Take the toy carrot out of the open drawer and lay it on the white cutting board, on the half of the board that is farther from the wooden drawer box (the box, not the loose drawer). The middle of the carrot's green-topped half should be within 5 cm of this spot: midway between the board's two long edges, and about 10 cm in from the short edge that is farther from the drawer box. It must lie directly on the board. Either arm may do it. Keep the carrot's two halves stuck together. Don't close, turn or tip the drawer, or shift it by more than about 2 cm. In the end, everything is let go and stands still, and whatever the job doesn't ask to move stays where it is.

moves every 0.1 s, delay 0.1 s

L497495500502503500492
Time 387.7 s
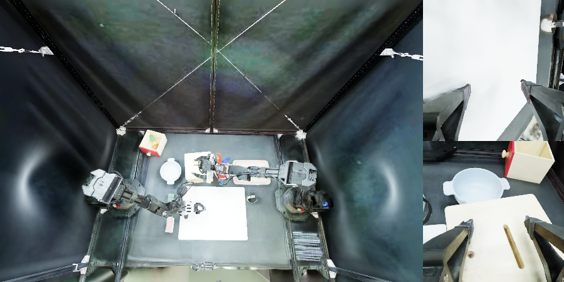C565 R477754334412542521517486598062 L494775280577562511563423495062

L494491500504506500492
L491482500506512500488
L490472501508515498491
L488466504510517496487
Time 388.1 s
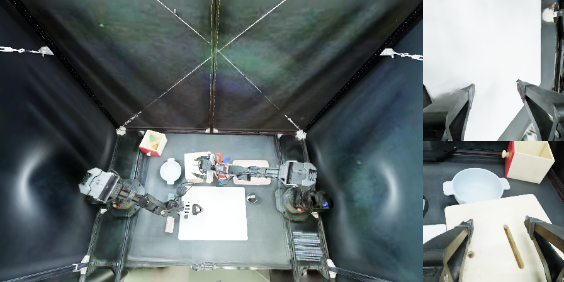C565 R477754334412542521517486598062 L491774278577564506564425484049

L486464506511517496491
L484465508513518495495
L483466509513517495500
L482468512514516494500
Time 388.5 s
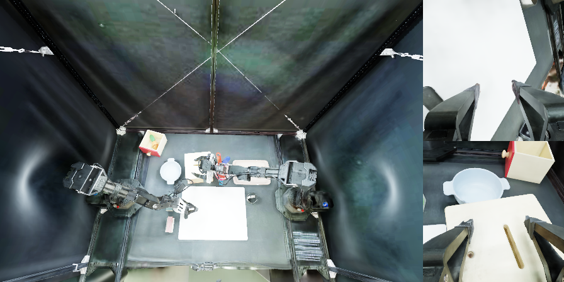C565 R477754334412542521517486598062 L485763279579561497555427459039

L482469513514515494500
L481472517516514494500
L480473519517513494500
L479476523518511494500
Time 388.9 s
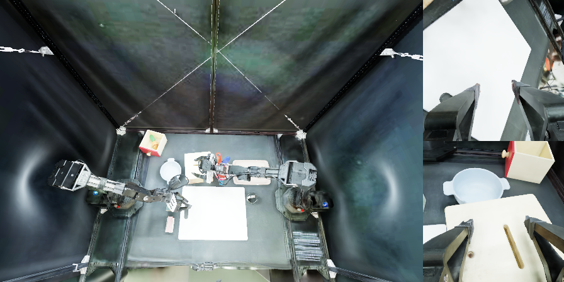C565 R477754334412542521517486598062 L478754282582557491539434436039

L479479525518509495500
L479483527520508496500
L479485529522507497500
L479489530523506499500
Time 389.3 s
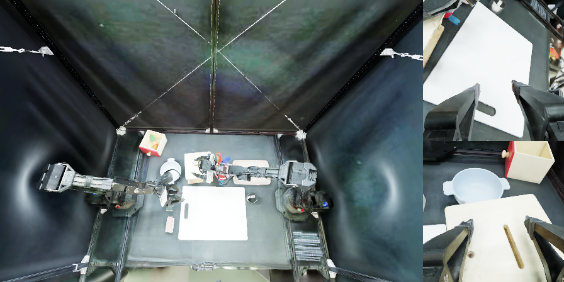C565 R477754334412542521517486598062 L469748292585553493524451416039

L479492532524505500500
L480494533524504501500
L481496533523503503500
L482498534522503505500
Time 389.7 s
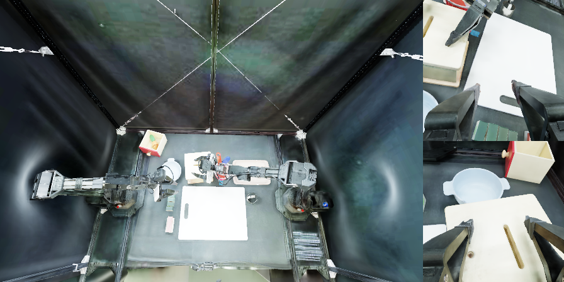C565 R477754334412542521517486598062 L462747301584554501519473406039

L482498534522503506500
L482499534520502507500
L482499533519501508500
L483498534519502510500
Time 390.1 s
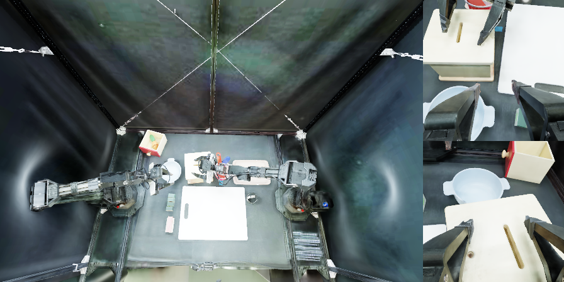C565 R477754334412542521517486598062 L455748313580559513515501401039

L483496534519503511500
L483494535517503512500
L484492535516503513500
L484492535514504514500
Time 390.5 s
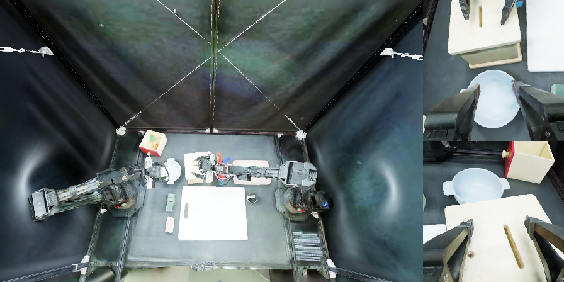C565 R477754334412542521517486598062 L447750324570567523506526404039

L484493535513505515500
L484494536511505516500
L484494535510506516500
L483494535509507517500
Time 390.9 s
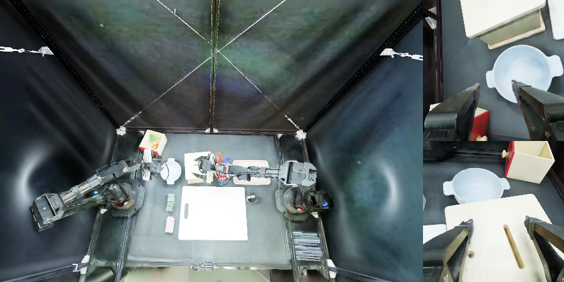C565 R477754334412542521517486598062 L440750336558576529491541409039

L483494535507508517500
L483494535505509517500
L483494535504509517500
L483494535503510516500
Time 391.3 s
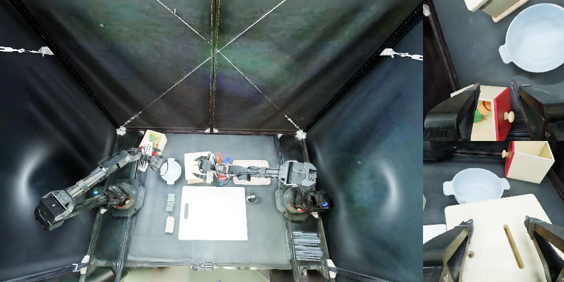C565 R477754334412542521517486598062 L432750347543586529469544416039

L483494534502512516500
L482494535501512515500
L482494534501513515500
L482495534500513515500
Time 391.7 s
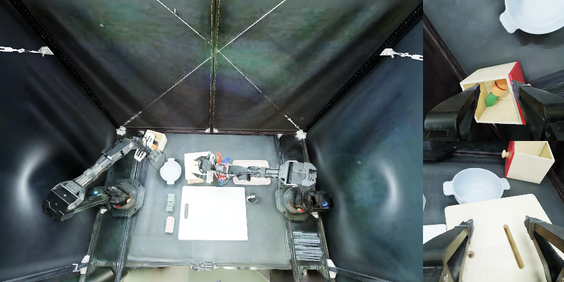C565 R477754334412542521517486598062 L425750358528593524446536424039

L482495534499514514500
L482496533498514513500
L482497533497515513500
L484501529495515512500
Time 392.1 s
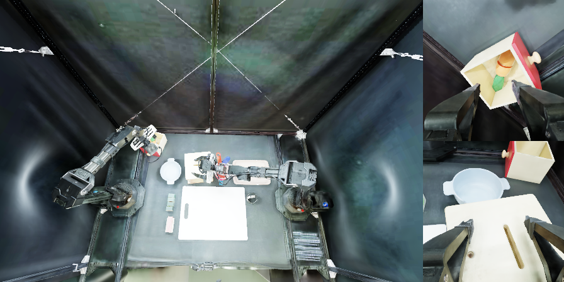C565 R477754334412542521517486598062 L418750369514598517426522436039

L486506525494514511500
L491503517496508507500
L495505511497504504500
L498507508497502503500
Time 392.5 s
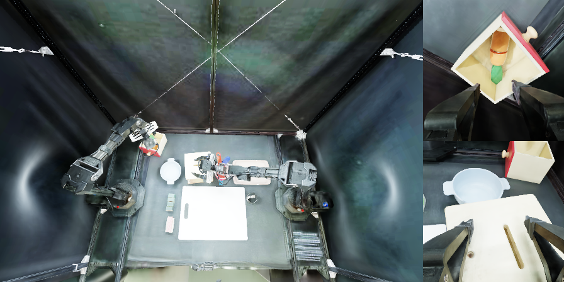C565 R477754334412542521517486598062 L414753375504600508415507448039

L497507507497501502500
L498505507498501501500
L498504506498501501500
L498503506498500501500
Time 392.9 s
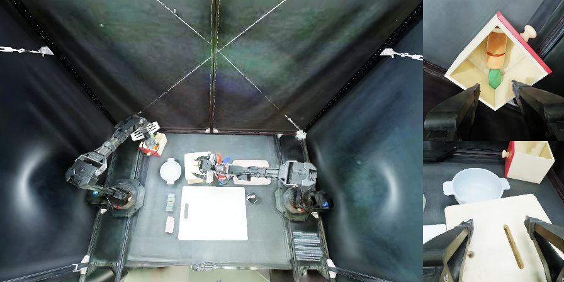C565 R477754334412542521517486598062 L414757376500600503413501451039

L498502506499500501500
L498502506499500501500
L498500506
L498498505
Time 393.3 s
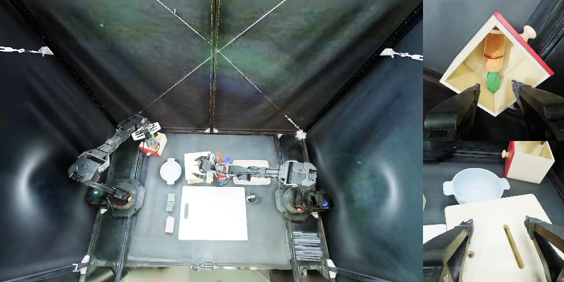C565 R477754334412542521517486598062 L413760376498600499413498452039

L499495506
L499494505
L499494505
L499494505
L499494505
L499494505
L499494505
L500494505
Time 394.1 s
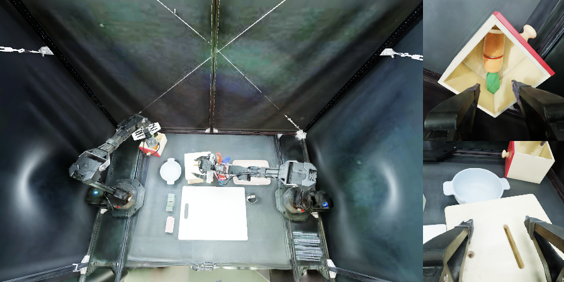C565 R477754334412542521517486598062 L413761377498600498413497451039

L500495503
L500497501
L500497501
L500497501
L500497501
L500498500
L501498500
L500498500
L500498500
L501498500
L500498500
L500498500
L500498500
L500498500
hold
L501498500
L499510501500501500500
L499520501
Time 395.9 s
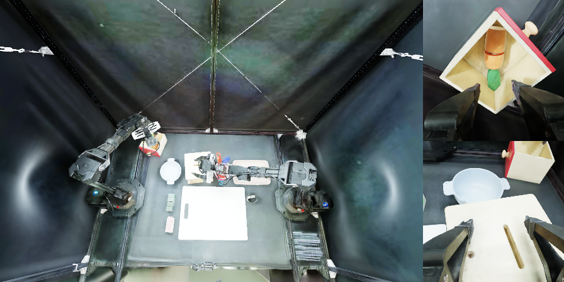C565 R477754334412542521517486598062 L413760378498600500413499452039

L499521500
L498523497
L498522496
L498522496
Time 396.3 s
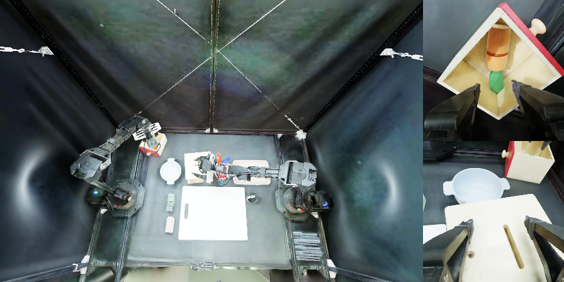C565 R477754334412542521517486598062 L413765379499600501412500452039

L498519496
L498518496
L498517496
L498516495
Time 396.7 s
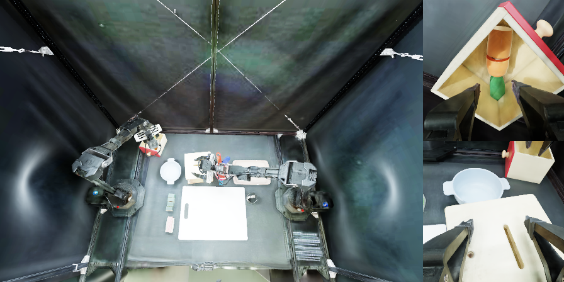C565 R477754334412542521517486598062 L413769379499600501412500452039

L498515495
L498514496
L498512495
L498509495
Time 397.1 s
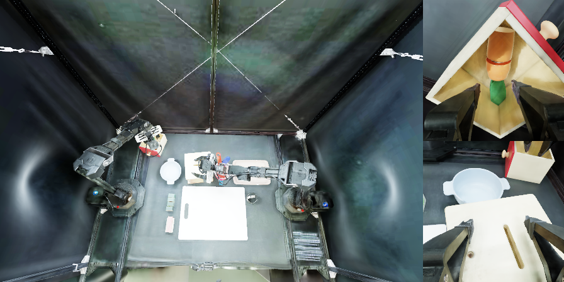C565 R477754334412542521517486598062 L413772379499600501412500452039

L498507495
L498507495
L497507495
L498507495
L498507495
L498507495
L498507495
L498507495
L498505496
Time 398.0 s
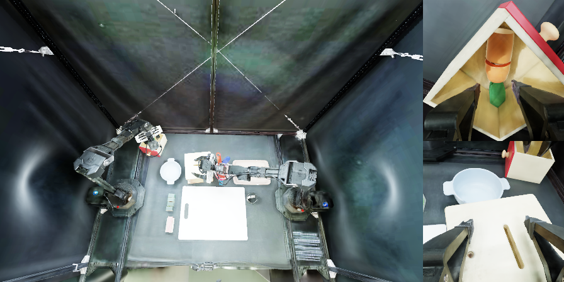C565 R477754334412542521517486598062 L413773379499600501412499452039

L499504498
L499502499
hold
hold
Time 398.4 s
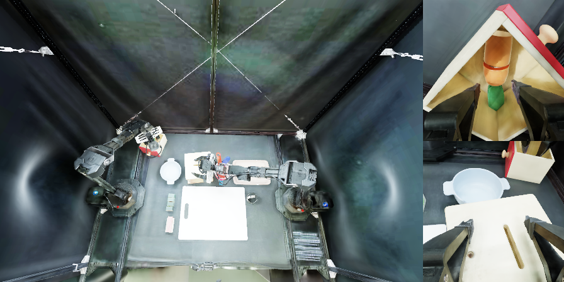C565 R477754334412542521517486598062 L413774378498600500412498452039

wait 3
L500503500
L500505499
L500507499
L501508500
L501508500
L501508499
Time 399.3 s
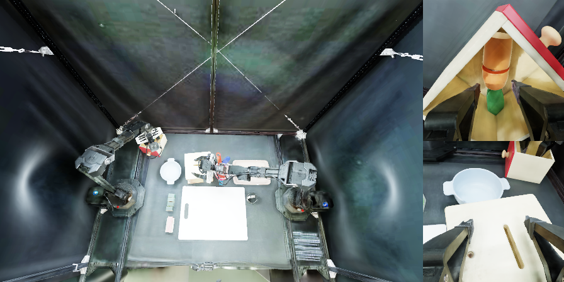C565 R477754334412542521517486598062 L412776378498600500412498452039

L500508499
L501507499
L501507500
L500507499
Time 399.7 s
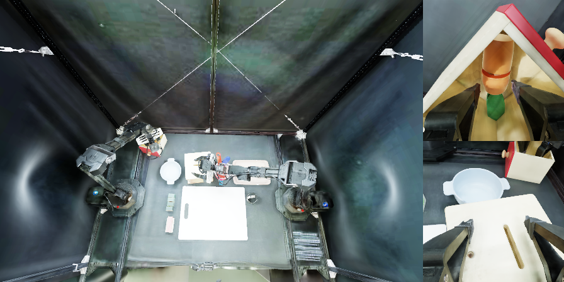C565 R477754334412542521517486598062 L412779378498600500412498452039

L500506500
L501506500
L501506500
L500507499
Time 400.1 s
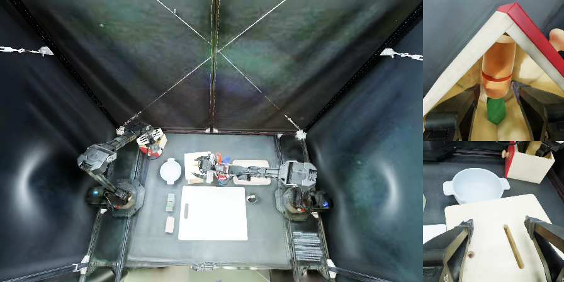C565 R477754334412542521517486598062 L413780378498600500412498452038

L500500500
L500500500
hold
hold
L500501500500500500463
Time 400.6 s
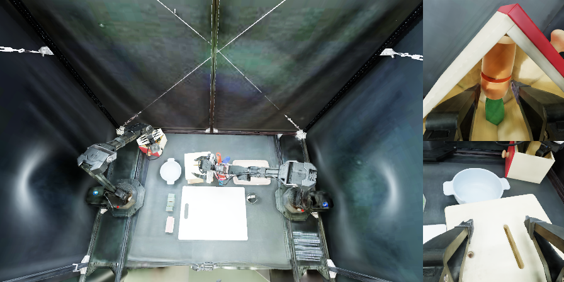C565 R477754334412542521517486598062 L413781378498600500412499452037

L500501500500500500463
L500500500500500500466
L500500500500500500466
L500500500500500500466
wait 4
L500492500
L500485501
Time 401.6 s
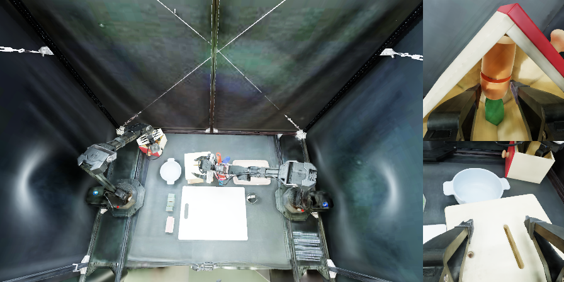C565 R477754334412542521517486598062 L413781378498600500412498452035

L500469503
L501454507
L501439507
L501430506
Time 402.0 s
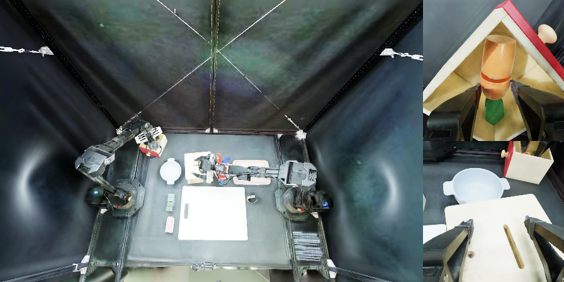C565 R477754334412542521517486598062 L412772378497600497412496452035

L504429498
L507430490
L513449479
L518467470503501498490
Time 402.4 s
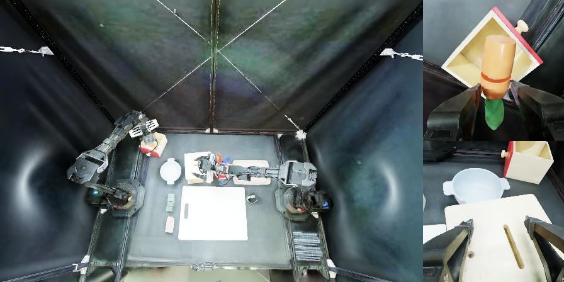C565 R477754334412542521517486598062 L412751376497600498413496451035

L521480465502502498490
L514488474
L514494473
L514497468
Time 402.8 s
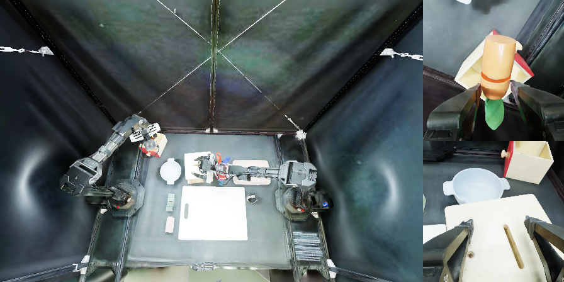C565 R477754334412542521517486598062 L417745366498600499412498453035

L518498461502501499490
L515498472
L514498473501502498490
L514499469
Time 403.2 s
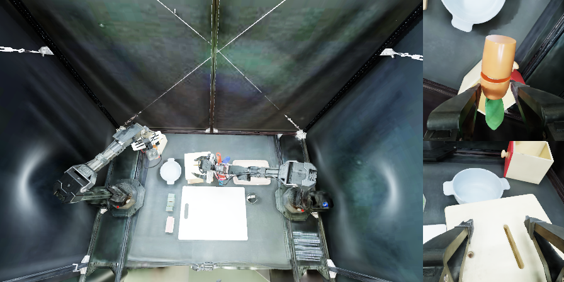C565 R477754334412542521517486598062 L422745355499600500411499454035

L517499462
L515499472
L514499472501502498490
L515499468
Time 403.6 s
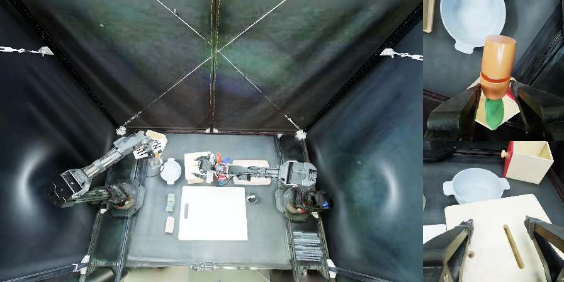C565 R477754334412542521517486598062 L426745344500600500411500454035

L518499461501502498490
L513500472
L513500473
L514500469501501498490
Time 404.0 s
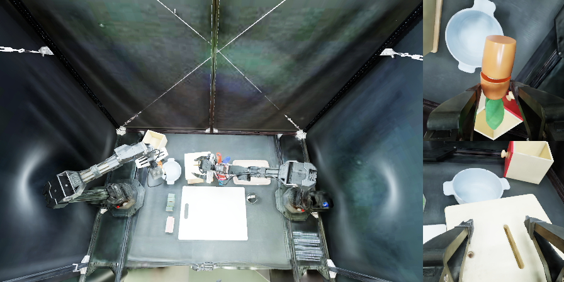C565 R477754334412542521517486598062 L431745333501600501410501455035

L518500462501502498490
L513500472
L513500472501502498490
L514500469
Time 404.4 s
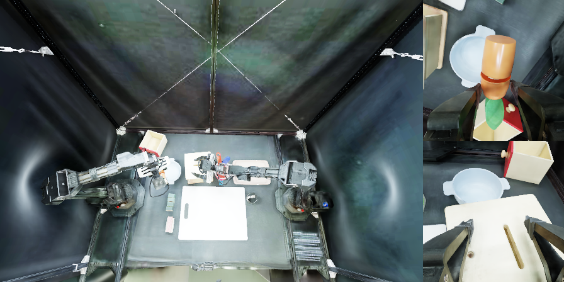C565 R477754334412542521517486598062 L435745323502600502410503456035

L518500461501503498490
L514500472
L515501473
L518502470500500499490
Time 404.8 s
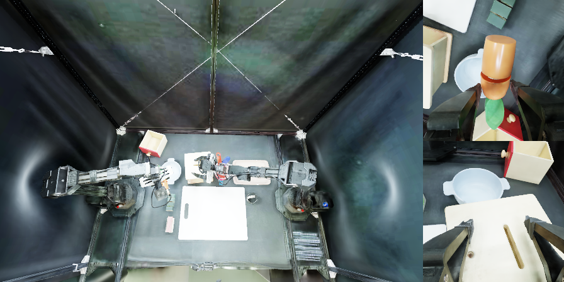C565 R477754334412542521517486598062 L440745312504600503409505458035

L522502463500502498490
L518499472500502498490
L522499475501502497490
L528500474501501497490
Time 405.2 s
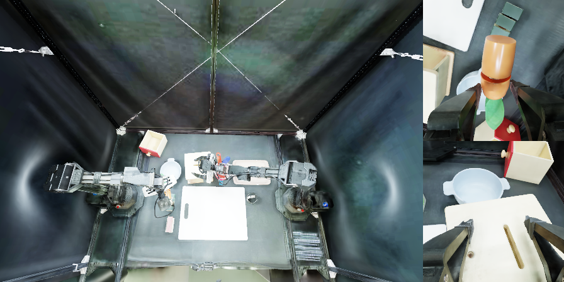C565 R477754334412542521517486598062 L444747302503600503409505459035

L533501468501502497490
L525500476500502497490
L527501479500502497490
L533502480500501497490
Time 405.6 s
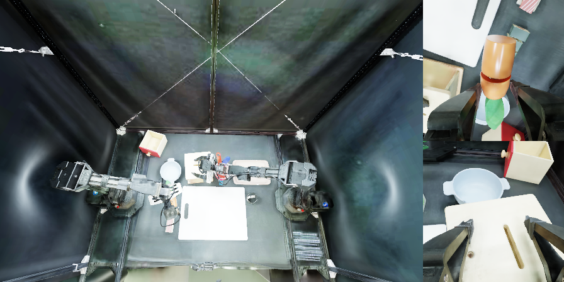C565 R477754334412542521517486598062 L453749293505600504408506461035

L539504476500501497490
L529502481500501497490
L530502484500501497490
L537503485500501496490
